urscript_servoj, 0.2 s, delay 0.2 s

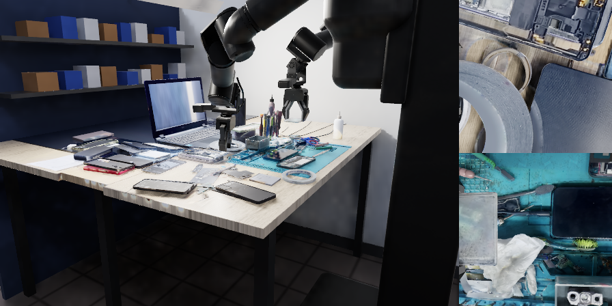R joints -62 -65 99 -138 -16 73 38, 269 -247 121, -1 0 -100, 100 -1 -1, 63. L joints -60 10 -98 -59 148 14 59, 451 -6 28, 6 -5 -100, 28 -96 6, 48. Camera -266 1089 352, 52 -82 -26, -84 -54 0
servoj([-1.0903, -1.1377, 1.7347, -2.4145, -0.2718, 1.2741, 0.6628]) # right
rq_move(103) # right
servoj([-1.0464, 0.1664, -1.7062, -1.0218, 2.5764, 0.2470, 1.0316]) # left
rq_move(140) # left

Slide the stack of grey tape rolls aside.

rq_move(113) # right
rq_move(204) # left
